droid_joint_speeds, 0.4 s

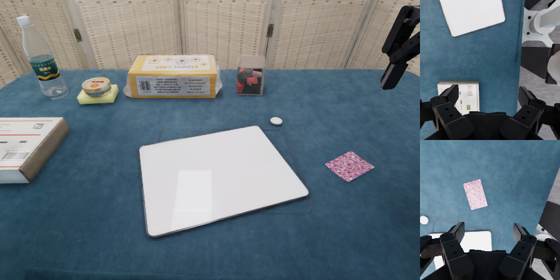R joints 3 -19 -5 -155 -2 136 29, 388 -264 193, 0 1 -100, -96 -27 0, 70. L joints 0 -39 1 -153 0 112 44, 326 257 302, -4 -2 -100, -100 -3 4, 85. Camera 104 -6 342, 76 4 -65, 5 -100 0

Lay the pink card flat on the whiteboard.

[0.03, 0.46, -0.07, 0.07, 0.02, 0.39, -0.30, 0.18, 0.00, 0.00, 0.00, 0.00, 0.00, 0.00, 0.00, 0.00]
